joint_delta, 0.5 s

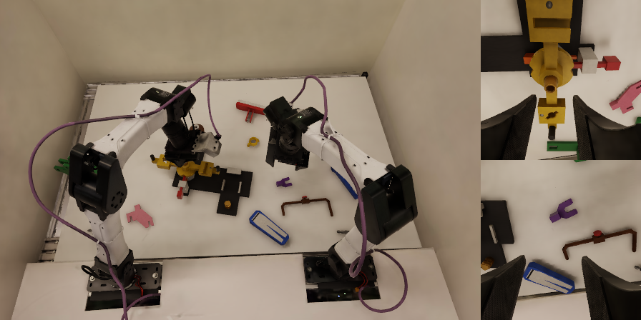R joints 29 91 77 -61 12 40, 281 -166 146, 32 -6 -94, -21 -98 -1, 63. L joints -26 111 97 -76 15 76, 323 142 128, -10 -23 -97, -98 21 5, 41. Camera -169 -24 945, 51 -1 -86, -4 -100 -1

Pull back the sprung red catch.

R500500500500500500501 L507486524486503502499
